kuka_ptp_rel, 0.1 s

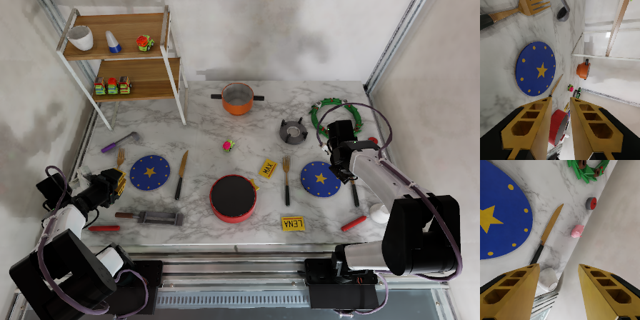R joints 6 81 50 -41 34 -32, 288 -378 113, 28 -54 -79, 42 -67 61, 49. L joints 41 64 21 -11 54 -41, 262 341 108, 79 -41 -46, 41 -22 89, 21. Camera -109 -6 850, 50 -1 -86, -1 -100 1

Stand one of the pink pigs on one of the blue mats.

R: PTP_REL {A1 -5.33, A2 6.18, A3 7.57, A4 -4.33, A5 -4.26, A6 2.39}
R: GRIP(50.3)
L: PTP_REL {A1 -0.05, A2 -0.36, A3 0.50, A4 -0.65, A5 -0.18, A6 -0.19}
L: GRIP(22.4)
